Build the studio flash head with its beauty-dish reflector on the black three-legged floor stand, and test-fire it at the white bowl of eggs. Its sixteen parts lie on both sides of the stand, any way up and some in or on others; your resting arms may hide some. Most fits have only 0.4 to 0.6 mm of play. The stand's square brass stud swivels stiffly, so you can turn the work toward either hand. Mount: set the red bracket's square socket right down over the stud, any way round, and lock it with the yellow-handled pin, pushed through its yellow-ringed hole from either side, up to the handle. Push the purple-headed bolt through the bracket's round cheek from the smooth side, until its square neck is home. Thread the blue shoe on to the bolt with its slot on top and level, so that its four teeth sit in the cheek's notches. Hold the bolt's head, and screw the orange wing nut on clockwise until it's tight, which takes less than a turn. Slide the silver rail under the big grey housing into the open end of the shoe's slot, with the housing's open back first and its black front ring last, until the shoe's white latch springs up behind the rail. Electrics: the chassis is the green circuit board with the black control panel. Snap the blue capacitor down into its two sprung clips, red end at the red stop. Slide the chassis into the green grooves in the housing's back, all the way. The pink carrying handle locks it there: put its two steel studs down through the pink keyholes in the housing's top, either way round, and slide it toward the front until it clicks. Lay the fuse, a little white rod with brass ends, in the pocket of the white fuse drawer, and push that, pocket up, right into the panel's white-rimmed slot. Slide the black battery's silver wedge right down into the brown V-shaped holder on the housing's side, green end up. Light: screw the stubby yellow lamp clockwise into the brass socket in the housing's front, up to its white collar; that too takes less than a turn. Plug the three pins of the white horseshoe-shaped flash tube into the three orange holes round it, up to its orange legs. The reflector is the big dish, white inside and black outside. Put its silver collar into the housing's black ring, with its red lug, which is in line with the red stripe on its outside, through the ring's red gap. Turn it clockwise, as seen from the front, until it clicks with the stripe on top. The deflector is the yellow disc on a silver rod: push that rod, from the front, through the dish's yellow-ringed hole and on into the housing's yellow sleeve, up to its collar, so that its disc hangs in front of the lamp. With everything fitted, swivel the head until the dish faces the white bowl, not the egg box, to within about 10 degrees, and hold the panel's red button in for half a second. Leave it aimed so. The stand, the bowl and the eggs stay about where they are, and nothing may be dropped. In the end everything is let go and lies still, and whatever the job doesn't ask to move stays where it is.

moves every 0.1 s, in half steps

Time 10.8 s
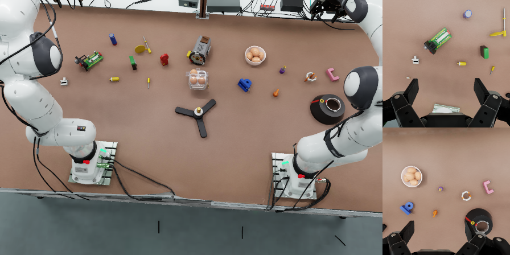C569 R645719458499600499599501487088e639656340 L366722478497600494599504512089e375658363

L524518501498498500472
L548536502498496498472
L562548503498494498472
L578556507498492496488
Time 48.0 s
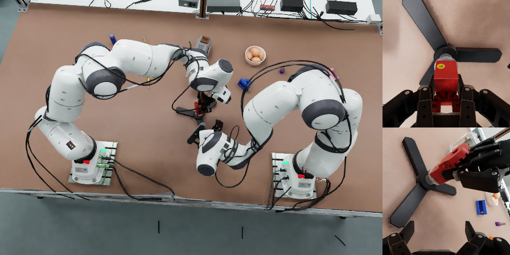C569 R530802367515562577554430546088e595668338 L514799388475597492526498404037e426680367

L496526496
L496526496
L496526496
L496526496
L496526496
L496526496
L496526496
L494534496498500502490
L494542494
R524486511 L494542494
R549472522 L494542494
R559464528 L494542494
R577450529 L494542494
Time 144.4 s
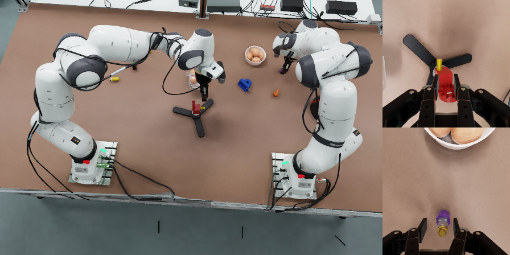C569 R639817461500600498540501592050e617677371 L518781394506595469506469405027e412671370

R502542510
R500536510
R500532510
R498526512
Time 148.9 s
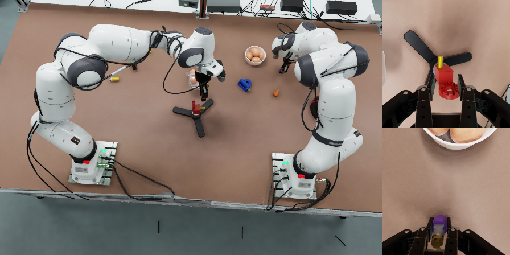C569 R638819463498600500538501592027e618678373 L517780395503594467513467407045e413672371

R490404494495498524490 L495480520467462519510
R496422494495500520490 L502484512471472513500
R484424499495498528490 L502482508470472511500
R464430501495496534490 L500478506469470513500
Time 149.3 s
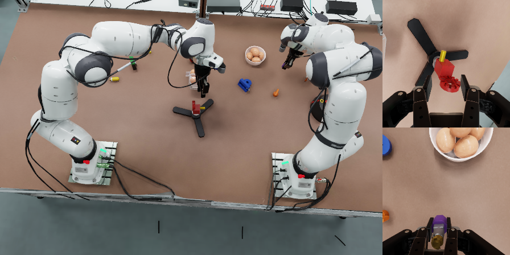C569 R636806460486599497537508592027e624672367 L515779399500590457530459414050e414677375

R456448506495496530490 L498476504472474511500
R442450512495498534490 L494472508472474511500
R431450515495498534490 L494470508470472511500
R426454513495498534490 L492470508470472511500
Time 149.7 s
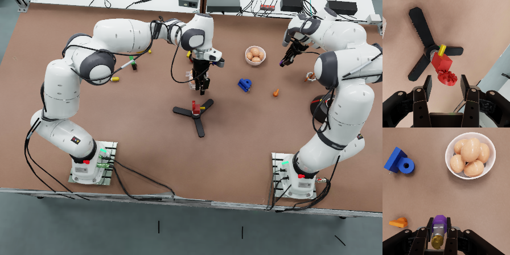C569 R629798459470595493533517593027e629669365 L513777401499585448543453423050e415680379

R421452515497498534490 L492470510470474511500
R416452513497498536490 L492470510470474511500
R412452514495498536490 L492470508471474513500
R437466515497500526490 L498474504476480509500
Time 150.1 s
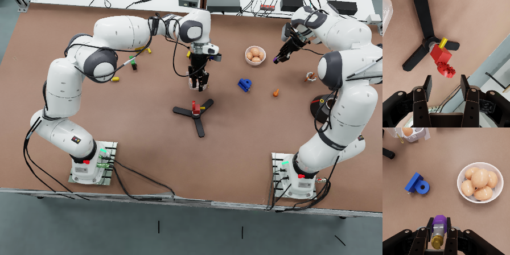C569 R617790458455589489528525593027e631668364 L510774403498579439555450434050e416684383

R437470517497500526490 L498474506474480509500
R429470515497500528490 L498470506474478509500
R414464514497500532490 L494466508470476511500
R435474515499500524490 L496472508476480507500
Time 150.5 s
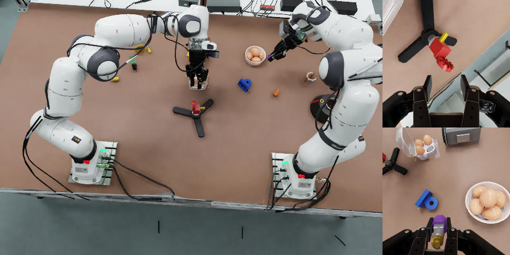C569 R607784458444582487523530592027e631668364 L508772405498573432565449443050e416688386

R433472515499500524490 L496470508474480507500
R426470513497502526490 L494470508474478509500
R412464514495502530490 L492466508470476511500
R433474515497502524490 L496470508476480507500
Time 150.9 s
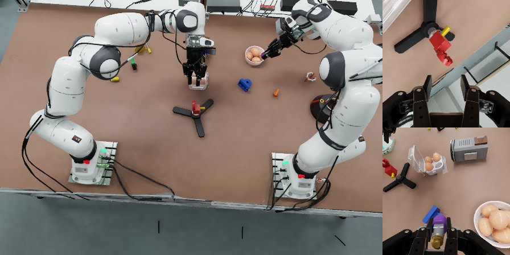C569 R596779457435575485519534592027e631668363 L505770407500567426573449454050e416691389

R433474515497500524490 L496468510476480507500
R427474515497502526490 L496466510474480509500
R415470515497502530490 L492462512470478511500
R435480517497502524490 L498468510476482507500
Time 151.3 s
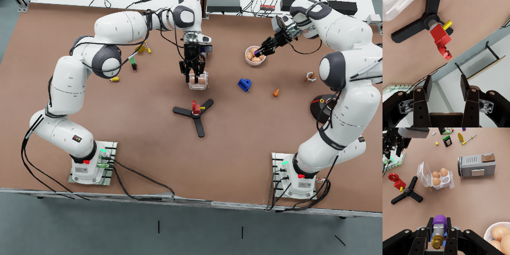C569 R585773456427566484513537592027e631668363 L503768408501560420580451464050e415694391

R433480517497502524490 L497470514474482507500
R427476517497502526490 L497468514472480509500
R415472517497502528490 L495464514470478511500
R433484519497502522490 L498468512476482507500
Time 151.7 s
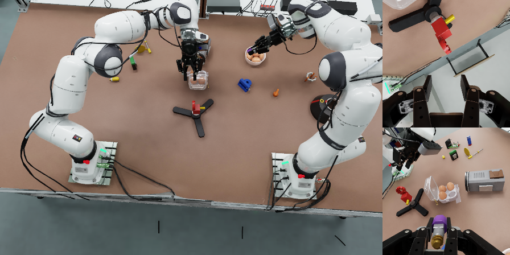C569 R575768455420557482508540591027e631668363 L501766410503553415586455475050e414698394

R431484519497502522490 L497468516474480507500
R427480521495502526490 L497464516472480509500
R421478521495502528490 L495462516470478511500
R415476521495500530490 L491460522465476515500
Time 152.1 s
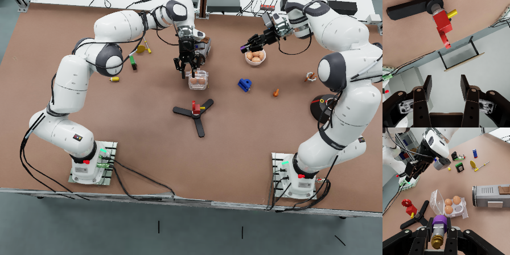C569 R564762454414548481503541591027e630668364 L499763412507544411591460487050e413702397

R411478524495500532490 L489458528461472520500
R433492527495502524490 L493464524469478513500
R441498528495502522490 L493464528467476513500
R445498530495502522490 L495460528465474515500
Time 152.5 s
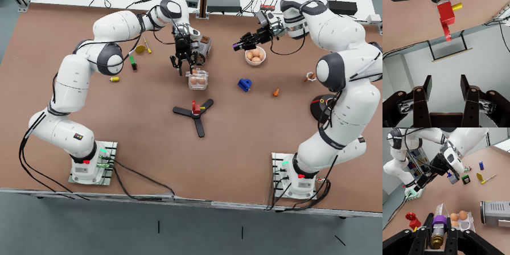C569 R554756453410538480497543590027e629669365 L496761416512533406595470502050e411708401

R445494528495502522490 L495456530459472520500
R447494528495502522490 L491456534457472522500
R451498530495504520490 L493458536455472522500
R457500530495504518490 L494460538455470522500
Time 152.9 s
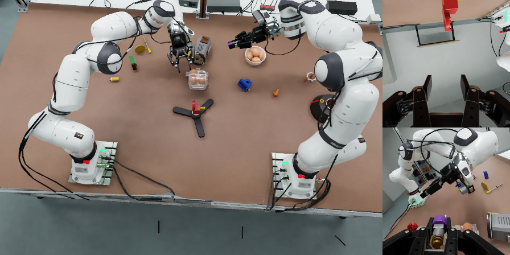C569 R547752452407530479493543590027e628670366 L495758420521518404597485519050e408712404

R469508529497504514490 L498462538453470522500
R481514531496504510490 L500462538453472522500
R487518531496504508490 L499466526465480515500
R491518530496504506490 L501466522467480513500
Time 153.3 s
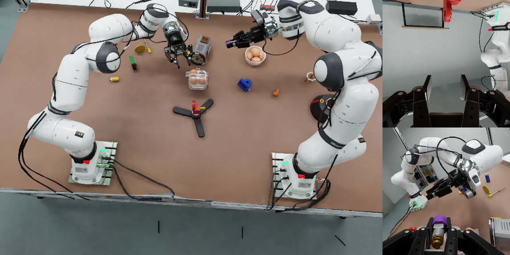C569 R545751452406527479492543590027e628671366 L494756424531504405595502531050e404716406

R491520530496504506490 L503466520468482511500
R491520530496504506490 L505464520468480511500
R491522526 L507468524469478513500
R495522518 L509472526467478513500
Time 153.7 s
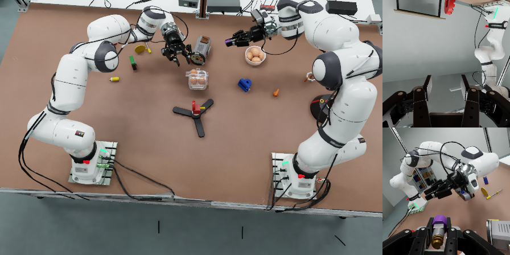C569 R544752455405525480493544590027e628672368 L494755426536496407592514536050e402717407

R496516510 L511474528467476515500
R498508504 L509476522472480509500
L509476516482484505500
R500492496 L506476512488488500500
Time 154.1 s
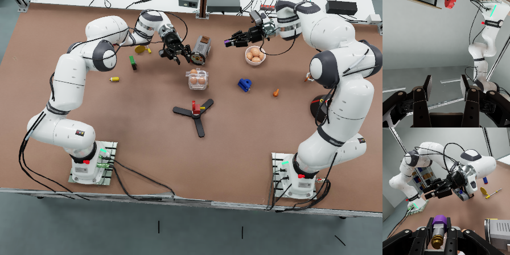C569 R544755457405524480492545589027e627675371 L494755428542489410589523538050e400717408

R502492494 L508474510492490498500
R502494494 L508474510492490498500
R502496494 L508474510494490498500
R502496494 L504478506494492498500
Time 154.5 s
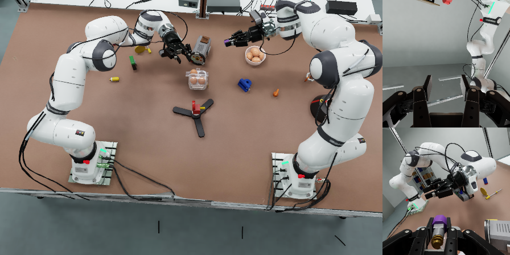C569 R544754457405524480492544589027e627674371 L495753430544487411588524540050e400716408

R502496494 L500482502496494500500
R502496492 L500488498
R502498492 L500492496
R504500492 L502496496
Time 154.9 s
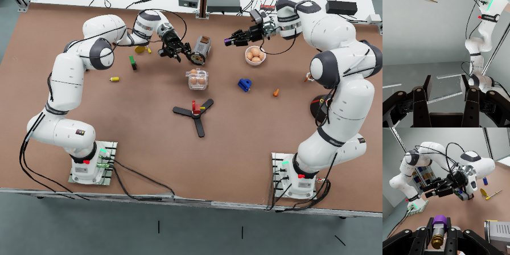C569 R544753457405524480492544590027e627674370 L495751430546486412587525542050e398714408

R502504492
R502504494
R502504496
hold
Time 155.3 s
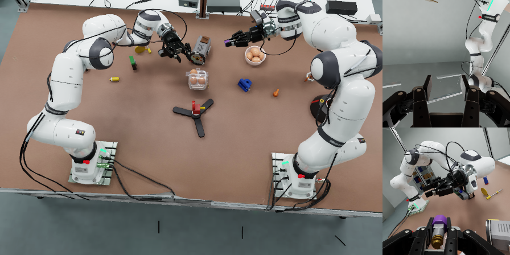C569 R544753456405524480492544589027e627674370 L495751429546486412587525542050e398713407

hold
hold
hold
hold
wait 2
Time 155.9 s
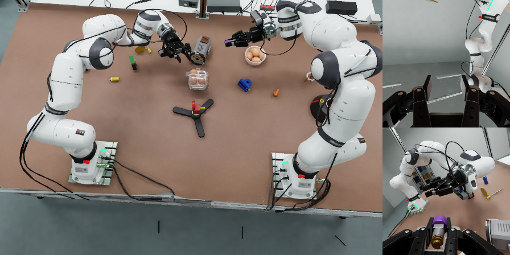C569 R544754456405524480493544589027e627673370 L495751429546486412587525542050e398713408

hold
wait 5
L504502510488494506500
L509500518477488515500
L513500525465482523500
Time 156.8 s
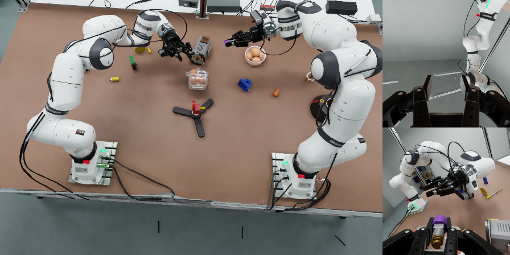C569 R544754456405524480493544589027e627673370 L497751432550483415585530544050e398714408

L513502525457480528500
L515502523455478528500
L517500521455478530500
L519500517455480530500
